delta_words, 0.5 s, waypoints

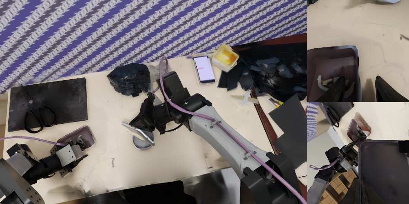R -59 699 233, -80 59 -8, 58 72 -38, 2. L -252 841 175, 65 58 49, 50 15 -85, 35. Camera 875, 0 92 40, 100 0 0

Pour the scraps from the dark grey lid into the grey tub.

R right 23 down 26 away 20 tipnear 16 cw 6 tipleft 9 close 2 L right 1 away 1 tipaway 1 close 1
